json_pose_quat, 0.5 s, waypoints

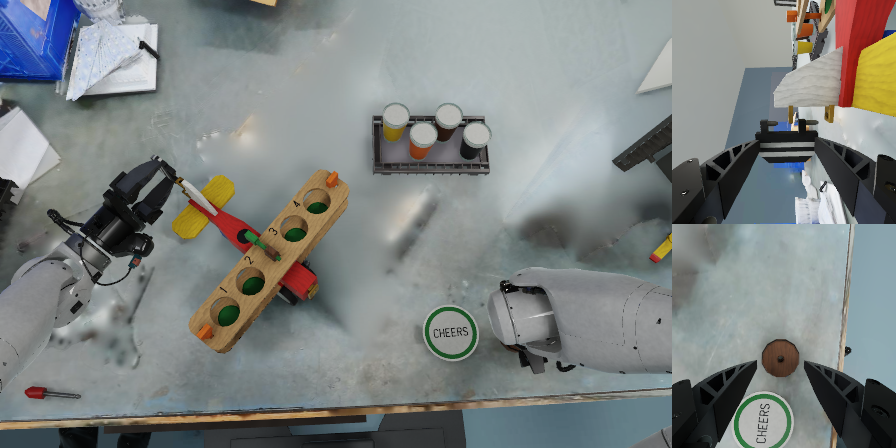R 255 -315 70, 3 -25 -97, -99 -13 0, 59. L 540 284 168, 77 -64 0, 0 0 -100, 71. Camera 120 6 1026, 34 -2 -94, -5 -100 0
{"right": {"position": [0.255, -0.315, 0.070], "rotation": [0.086, 0.744, -0.656, 0.095], "gripper": 0.059}, "left": {"position": [0.540, 0.284, 0.168], "rotation": [0.301, -0.298, 0.641, -0.640], "gripper": 0.071}}

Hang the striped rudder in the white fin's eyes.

{"right": {"rotation": [0.087, 0.745, -0.655, 0.095], "gripper": 0.060}, "left": {"position": [0.536, 0.279, 0.165], "rotation": [0.296, -0.297, 0.642, -0.641], "gripper": 0.030}}
